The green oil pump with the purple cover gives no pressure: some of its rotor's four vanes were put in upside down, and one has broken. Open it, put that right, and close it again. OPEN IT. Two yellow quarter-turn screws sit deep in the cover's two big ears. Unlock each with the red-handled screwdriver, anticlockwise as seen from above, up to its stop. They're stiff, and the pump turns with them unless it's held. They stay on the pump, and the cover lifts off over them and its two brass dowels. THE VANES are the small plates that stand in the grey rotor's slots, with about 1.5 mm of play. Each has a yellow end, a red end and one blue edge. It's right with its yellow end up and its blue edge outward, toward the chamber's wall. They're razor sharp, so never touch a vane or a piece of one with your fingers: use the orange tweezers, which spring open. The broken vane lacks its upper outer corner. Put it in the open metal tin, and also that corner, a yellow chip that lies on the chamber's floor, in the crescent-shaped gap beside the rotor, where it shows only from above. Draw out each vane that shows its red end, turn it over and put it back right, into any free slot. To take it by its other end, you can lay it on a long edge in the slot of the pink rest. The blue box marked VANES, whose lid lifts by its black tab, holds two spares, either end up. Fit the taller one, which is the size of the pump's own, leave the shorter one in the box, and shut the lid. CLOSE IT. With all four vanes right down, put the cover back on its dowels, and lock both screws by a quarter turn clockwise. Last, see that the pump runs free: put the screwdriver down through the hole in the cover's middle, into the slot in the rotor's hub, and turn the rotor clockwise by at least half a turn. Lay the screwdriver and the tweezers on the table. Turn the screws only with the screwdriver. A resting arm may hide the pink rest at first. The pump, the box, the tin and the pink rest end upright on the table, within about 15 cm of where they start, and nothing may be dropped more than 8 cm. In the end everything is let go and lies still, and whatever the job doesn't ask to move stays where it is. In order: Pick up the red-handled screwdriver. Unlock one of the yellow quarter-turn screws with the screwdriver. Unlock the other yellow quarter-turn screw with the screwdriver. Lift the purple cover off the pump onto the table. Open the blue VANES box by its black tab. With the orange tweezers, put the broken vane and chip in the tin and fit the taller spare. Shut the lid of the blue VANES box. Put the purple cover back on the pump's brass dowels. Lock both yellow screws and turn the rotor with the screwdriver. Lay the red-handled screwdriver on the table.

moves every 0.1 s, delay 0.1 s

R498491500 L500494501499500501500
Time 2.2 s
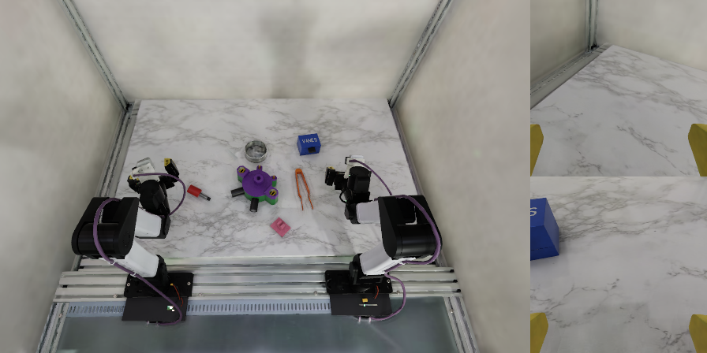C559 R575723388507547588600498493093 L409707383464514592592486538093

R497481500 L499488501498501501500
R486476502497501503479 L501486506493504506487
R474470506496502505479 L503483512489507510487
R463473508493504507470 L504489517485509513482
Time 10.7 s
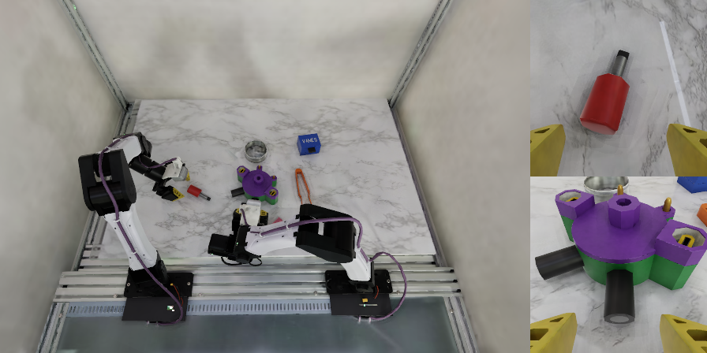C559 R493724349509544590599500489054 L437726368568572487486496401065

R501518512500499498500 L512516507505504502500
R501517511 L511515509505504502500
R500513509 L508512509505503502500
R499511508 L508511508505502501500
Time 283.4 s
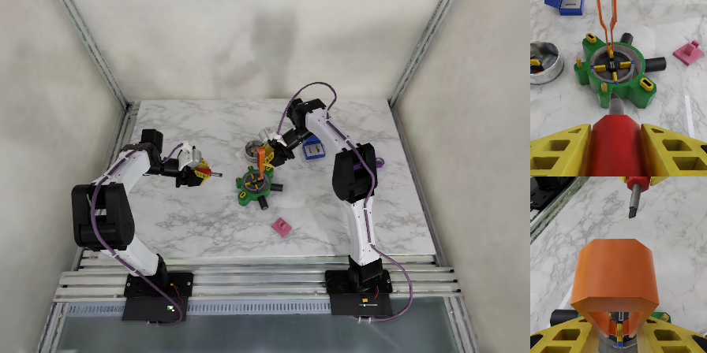C559 R500699380423554466462504592023 L460701370587548514516500401030

R499511503
R499510503
R499507502
R500504501
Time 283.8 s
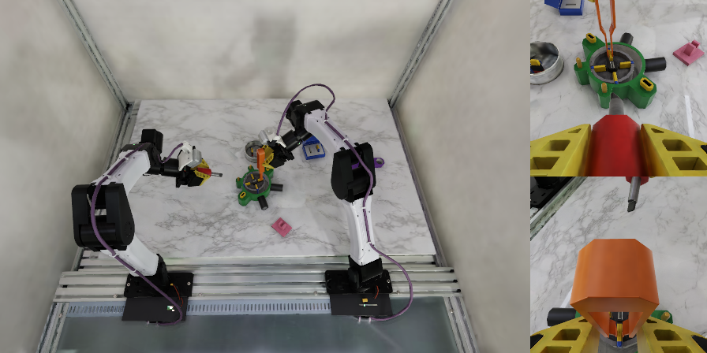C559 R500702380423554465462505592023 L460701370587548514516500401030

R500503501
R500503501
R500503501
R500503501
R500502501
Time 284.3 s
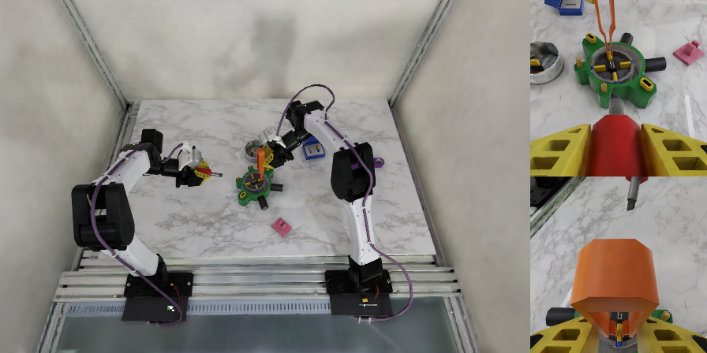C559 R500702380423554465462505592023 L460701370587548514516500401030

hold
hold
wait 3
R500501500499499499514
R500501500499499499506
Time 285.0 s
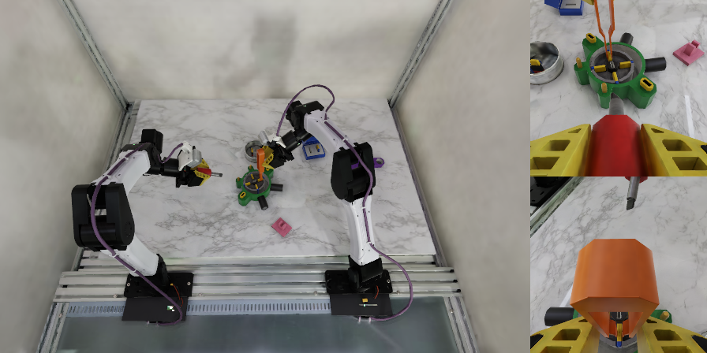C559 R500703381423554465462505592024 L460701370587548514516500401030

hold
R501497499500500499495
R501496498
R501497498
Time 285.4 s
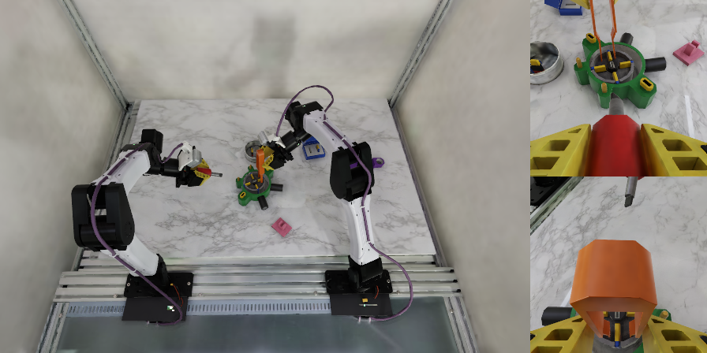C559 R500704381423554465461505592030 L460701370587548514516500401030

R501497498
R502490499
R503483500
R503478501
R503478500
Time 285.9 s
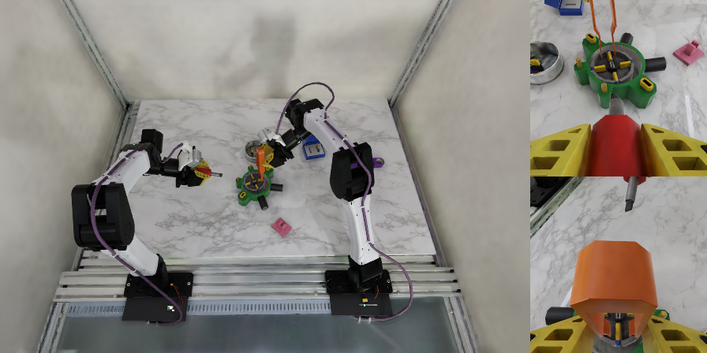C559 R500699381424555466461504592030 L460701370587548514516500401030

R503484498
R503490498
R503495498498500500500
R502496500
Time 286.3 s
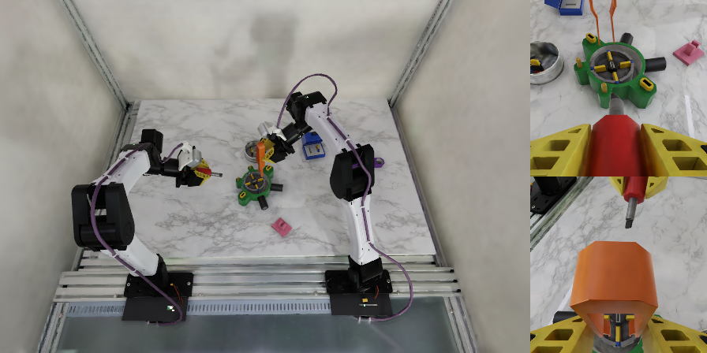C559 R500693381424555466461504592030 L460701370587548514516500401030

R502492501501500503500
R502487501503500504500
R505484499501503501500
R507480497498506498500
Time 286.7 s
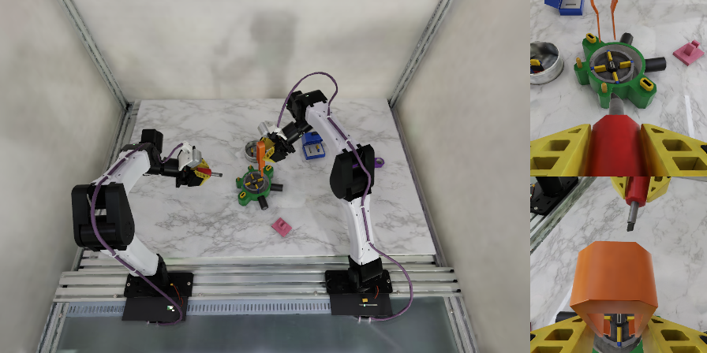C559 R500693381424555465460503592030 L460701370587548514516500401030

R511483495494509493500
R515487492490512489500
R518489489488514486500
R519492487487515484500
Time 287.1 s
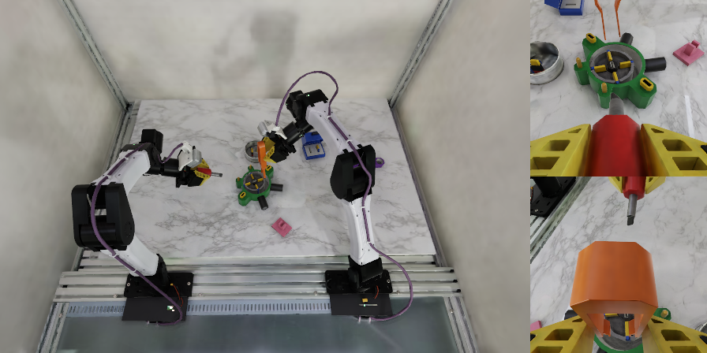C559 R502693379427559466468514594030 L460701370587548514516500401030

R521496487486516483500
R522498488486517482500
R523501488486517482500
R523502489486518482500
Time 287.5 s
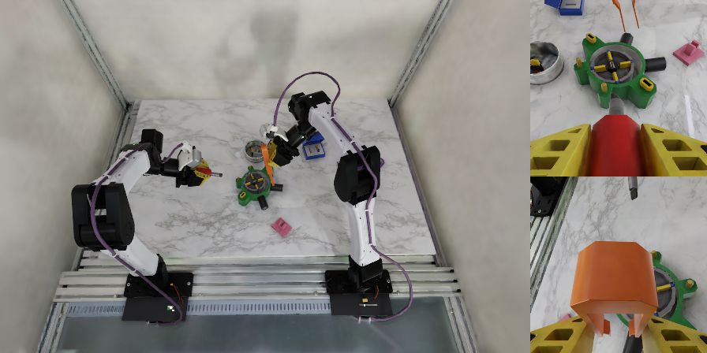C559 R507695376434566466484532593030 L460701370587548514516500401030

R523503488487518481500
R524504488487518481500
R525505489488518481500
R525506488489518481500
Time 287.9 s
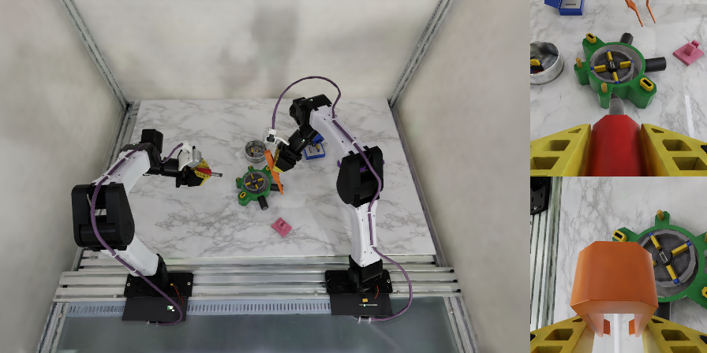C559 R512700373442573464505547588030 L460701370587548514516500401030

R526506488489519480500
R526506489490519480500
R526505490491519480500
R526506489491518480500
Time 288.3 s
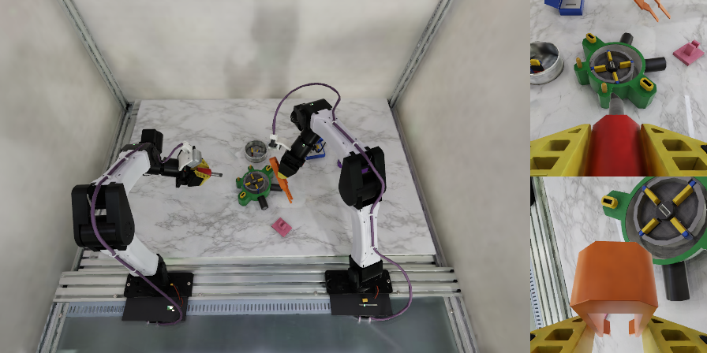C559 R517705369453579461528555579030 L460701370587548514516500401030

R527507489492519480500
R527507488492519479500
R528507488493519479500
R527506490494519479500
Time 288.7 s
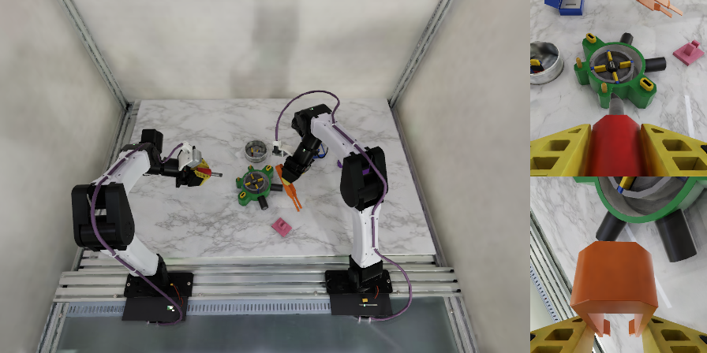C559 R523710365463583458550555567030 L460701370587548514516500401030

R528507489494519478500
R528507489495519478500
R529508489496518477500
R529508489496518477500
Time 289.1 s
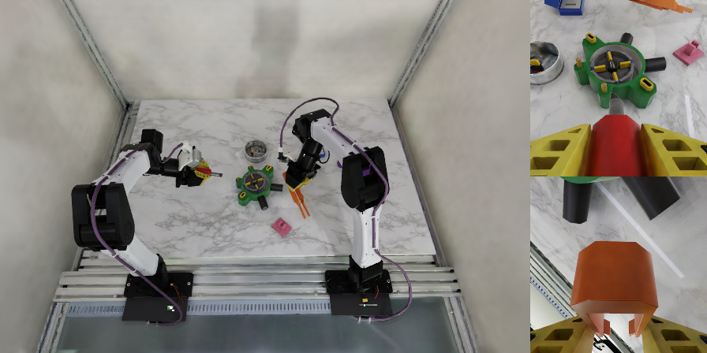C559 R529715361475586455570548553030 L460701370587548514516500401030

R529508489497518477500
R528508489497517476500
R529509489497517476500
R529509489498517475500
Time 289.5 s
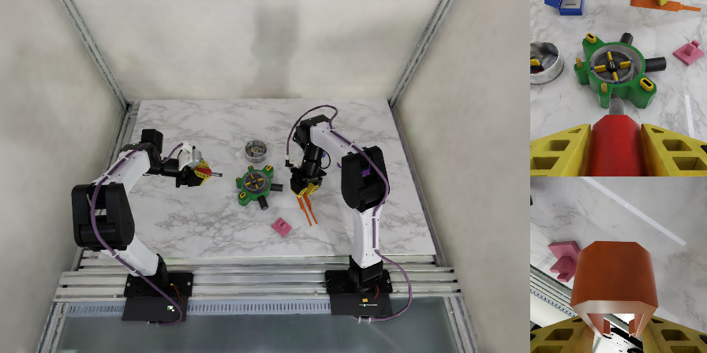C559 R535719358488587451586534539030 L460701370587548514516500401030

R530511487497517474500
R530511487497516474500
R528514489497514476500
R526516490496512478500
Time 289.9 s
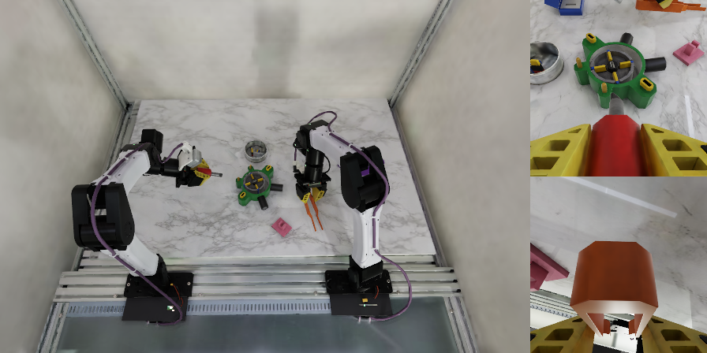C559 R542723354500586448596515525030 L460701370587548514516500401030

R520514493497509483500
R516517495496506487500
R513519495496504490500
R511519496496503492500
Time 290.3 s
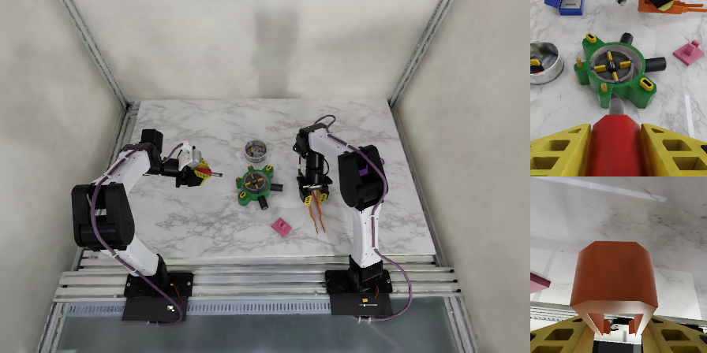C559 R544726353505584446598506519030 L460701370587548514516500401030

R510518496498502494500
R509516496499502495500
R509515496499502495500
R509515497499502495500
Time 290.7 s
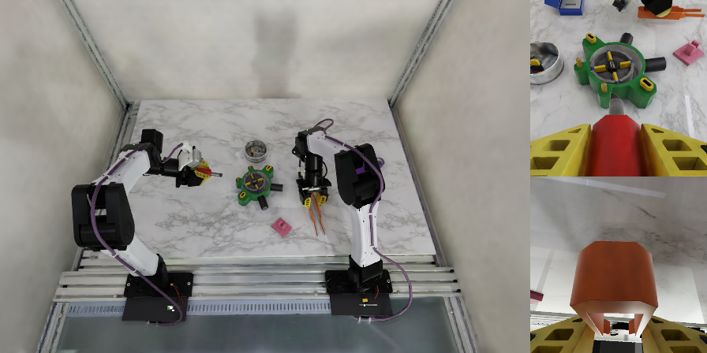C559 R544729353506583445598505518030 L460701370587548514516500401030

R509516497499501496500
R509513496499501496500
R509510496499501496500
R509508496499501496500
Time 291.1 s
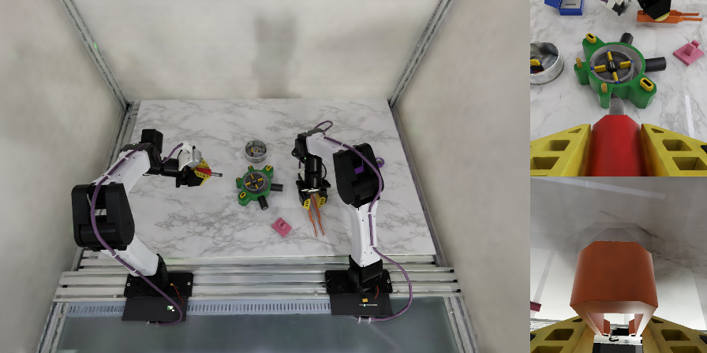C559 R544732354506583445598505518030 L460701370587548514516500401030

R509507496498501496500
R509507495498501495500
R508505496498501496500
R506503498499501497500
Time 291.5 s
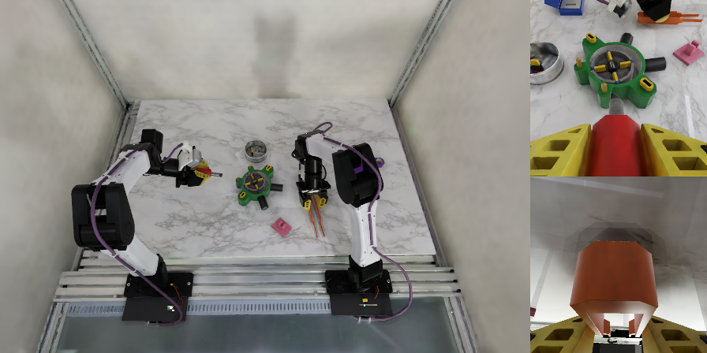C559 R545733352508582444598503518030 L460701370587548514516500401030

R504501500
R503500501
R502500500
hold
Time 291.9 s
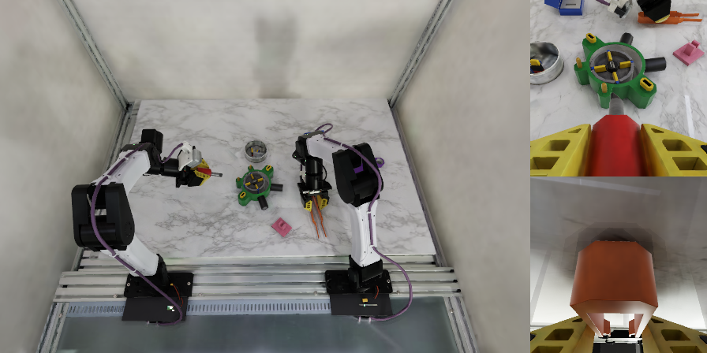C559 R547733353509582444598501518030 L460701370587548514516500401030

hold
hold
R499500499500500500530
R499500499500500500530
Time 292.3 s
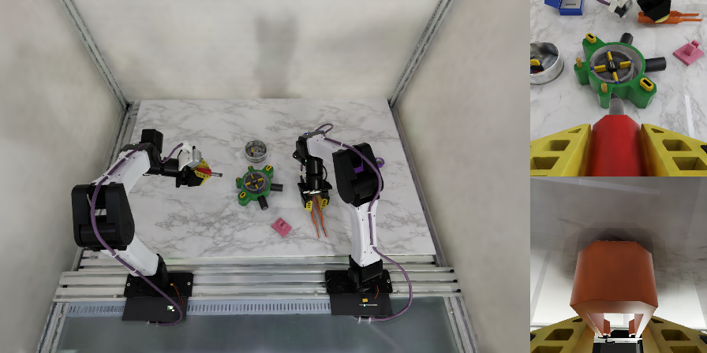C559 R547733353509582444598501518043 L460701370587548514516500401030

R499500500500500500516
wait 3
R499490500
R499480500
R499472500503500502500
R499465500506500503500
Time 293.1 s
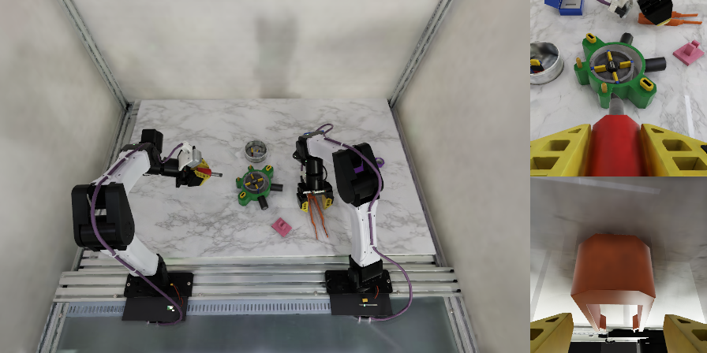C559 R547733352509582443598501517059 L460701370587548514516500401030

R499456506512500506500
R498448511517500507500
R498452523518499507495
R498459535517499506495
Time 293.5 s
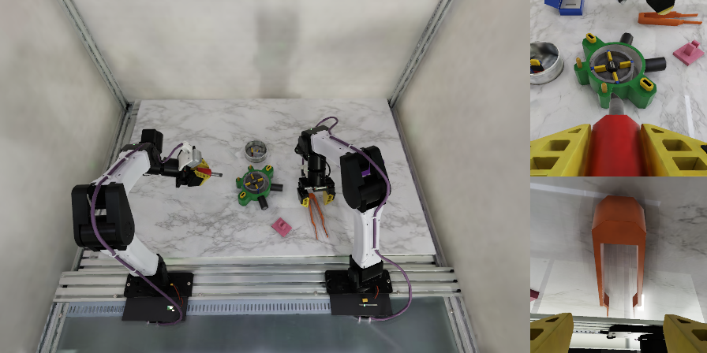C559 R546723355505588454598503517058 L460701370587548514516500401030

R498469537515499505500
R500473538514498505500
R501476537513497504500
R501478539514497504500
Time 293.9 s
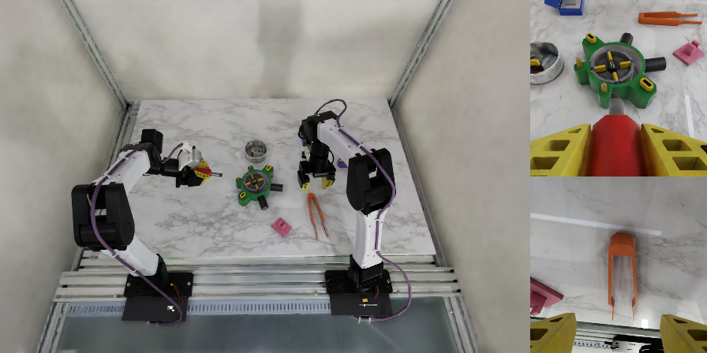C559 R544715368499595469598506517055 L460701370587548514516500401030

R502480542514497503500
R503482543514497503500
R503481546515496503500
R504481546516496502500
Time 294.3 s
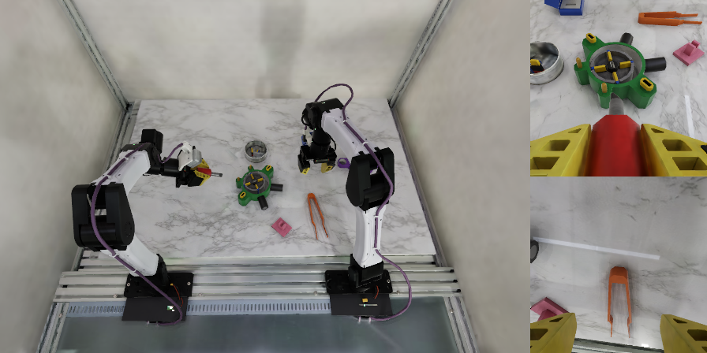C559 R544710381496598482598507517055 L460701370587548514516500401030

R505480547516496501500
R505481545515497501500
R507482546516497501500
R509482545517497501500
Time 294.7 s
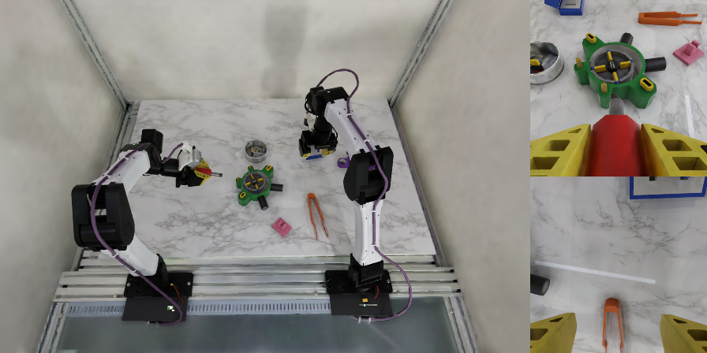C559 R545706394495600496598506519055 L460701370587548514516500401030

R509480547518497501500
R509478552520497500500
R509478554521497500500
R508482545517497500500
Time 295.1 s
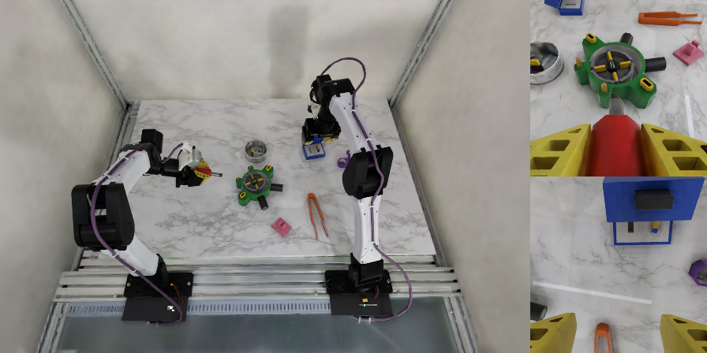C559 R548701406494599510598504519055 L460701370587548514516500401030

R508492540515497499500
R507499536513497499500
R506503532512497499500
R504505529511498500500
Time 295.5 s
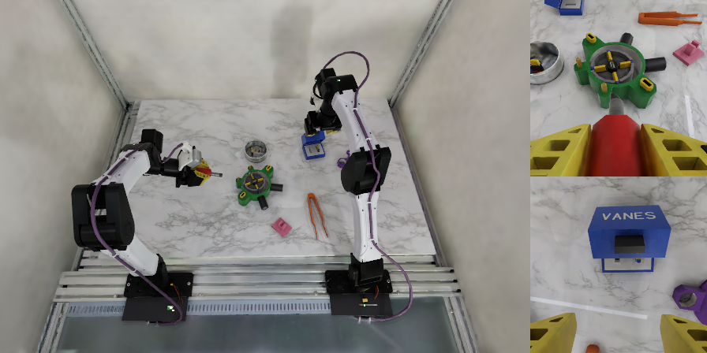C559 R550702413495599516598502520055 L460701370587548514516500401030

R502506524509498500500
R501507520507498500500
R500504518507498500500
R500505517507498500500
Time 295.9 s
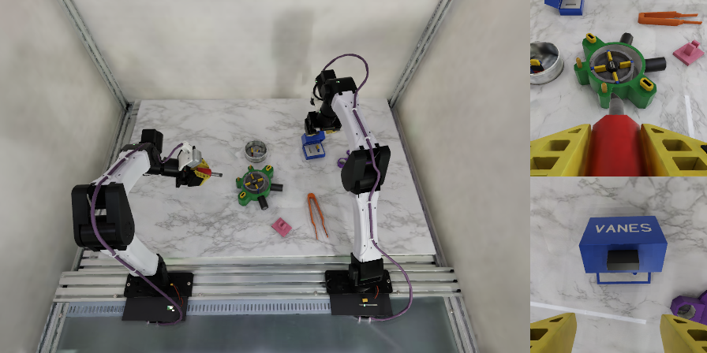C559 R550705415495598517598502520055 L460701370587548514516500401030

R501507516507498500500
R501505517507498500500
R500500518509498500500
R500494519510498500500
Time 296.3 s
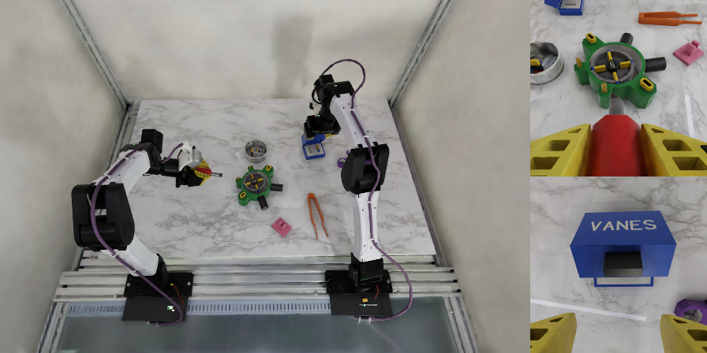C559 R550710414495599515598502520055 L460701370587548514516500401030

R500494517509498500500
R500489517509498500500
R500489516509498500500
R500489516509498500500
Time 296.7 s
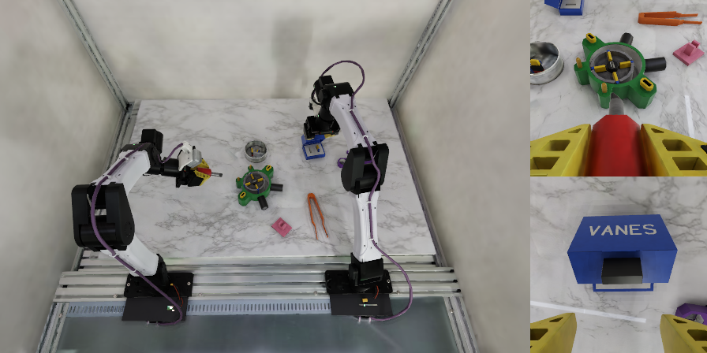C559 R551711415496599515598501520055 L460701370587548514516500401030

R500489515509498500500
R500489514508498501500
R500490510506498501500
R501491506504499501500
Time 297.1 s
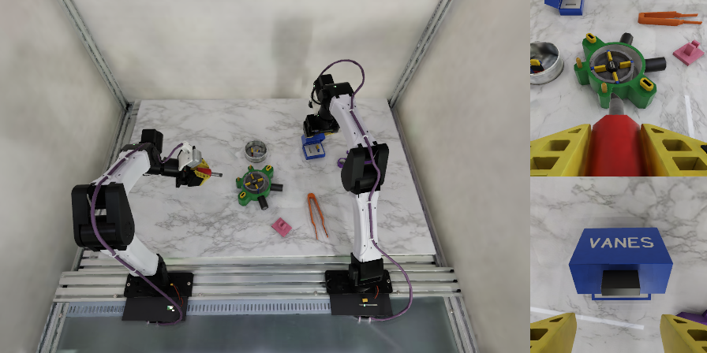C559 R550710418495598519598500522055 L460701370587548514516500401030

R501492503503500500500
R500492502
R499493501
R499493500
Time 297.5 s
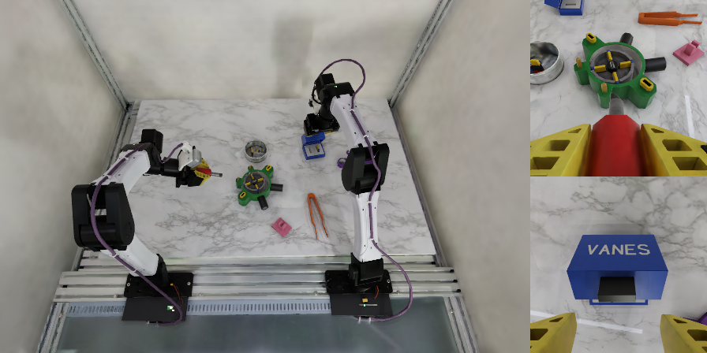C559 R551710419495598521598500522055 L460701370587548514516500401030

R499493500
R499493500
R499494500
R499495499
R499496499
R499497498
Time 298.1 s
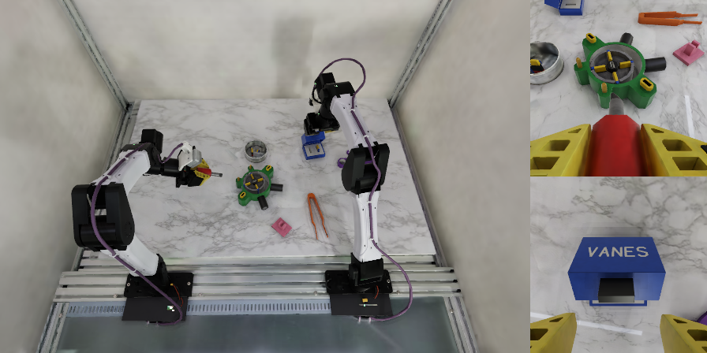C559 R551709419495597522598500522055 L460701370587548514516500401030

R499497498
R499498498
hold
R500502498
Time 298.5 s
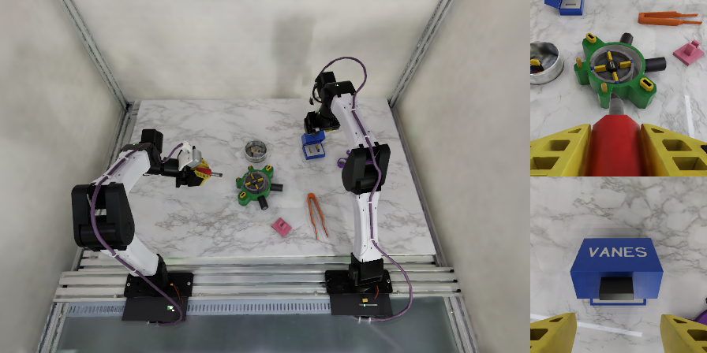C559 R551708419495597523598500522055 L460701370587548514516500401030

R500502498
R500502498
R499506501500500501500
R499510505
R498510504
R497513506
R497516507
R497518508
R497519507500499501500
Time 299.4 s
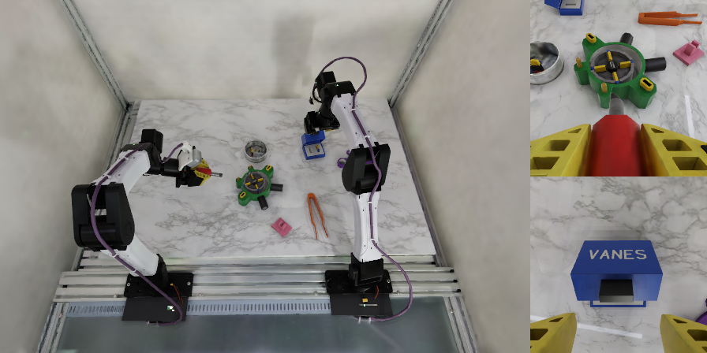C559 R551708420495597524598500522055 L460701370587548514516500401030

R497522507
R497525507
R497523507
R497522506
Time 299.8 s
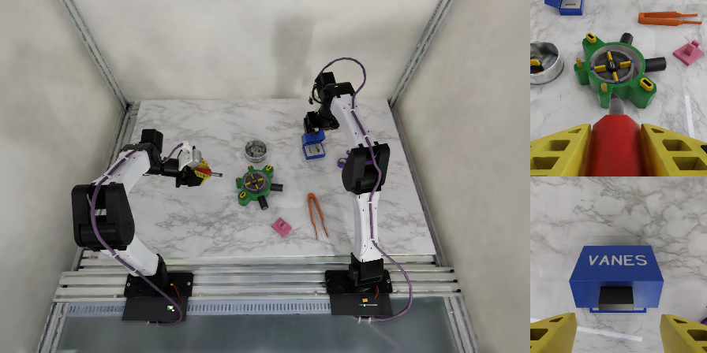C559 R550709421495597526598500522055 L460701370587548514516500401030

R497522504
R497523503
R497523503497499500500
R498523503497499500500
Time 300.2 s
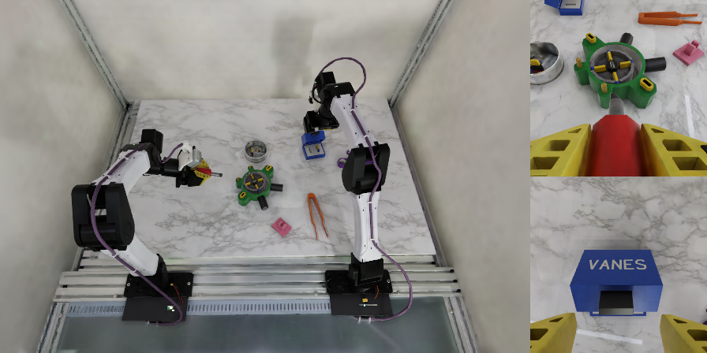C559 R550709422494596526598500522055 L460701370587548514516500401030

R498521502497499500500
R499520502497500500500
R499517501497500500500
R499511500
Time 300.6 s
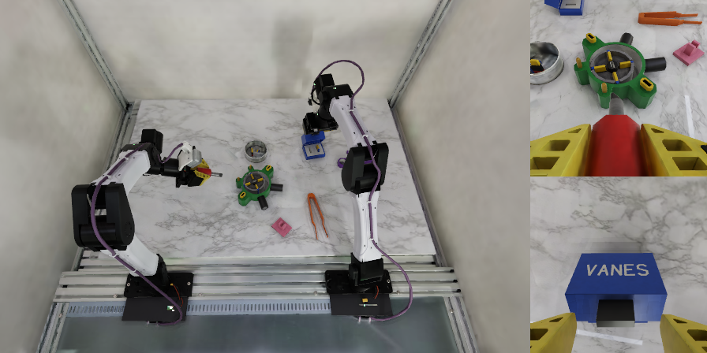C559 R550713422495597525598500522055 L460701370587548514516500401030

R500503499
hold
R500498499
R499498499
R499497499
